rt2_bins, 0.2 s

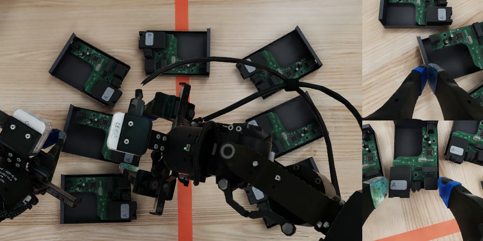R 236 70 42, 18 68 -71, 97 -23 3, 59. L 247 168 36, 61 -36 -70, -52 -86 0, 0. Camera 152 -7 705, 17 1 -99, -1 -100 -1

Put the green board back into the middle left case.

0 129 130 125 129 128 130 139 129 127 129 126 125 128 255
